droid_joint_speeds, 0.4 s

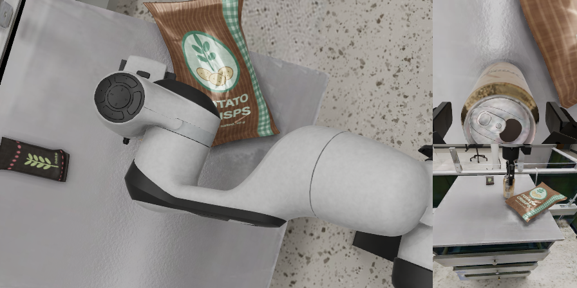R joints -5 40 1 -88 0 128 39, 707 -53 102, 0 0 -100, -100 -3 0, 85. Camera 547 23 1289, 2 -6 -100, -95 -30 0

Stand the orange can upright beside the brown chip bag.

[0.00, -0.21, 0.00, 0.07, 0.00, -0.28, 0.00, 0.00]
